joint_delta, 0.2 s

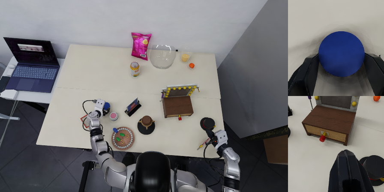R joints 38 -67 -47 -16 62 22 42, 244 -297 173, 80 43 -42, 47 -88 0, 0. L joints -40 43 7 45 -2 33 -46, 387 317 14, 68 -20 -71, -28 -96 0, 55. Camera 56 42 1001, 40 2 -92, 7 -100 1

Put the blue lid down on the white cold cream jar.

L510526507409489587482460
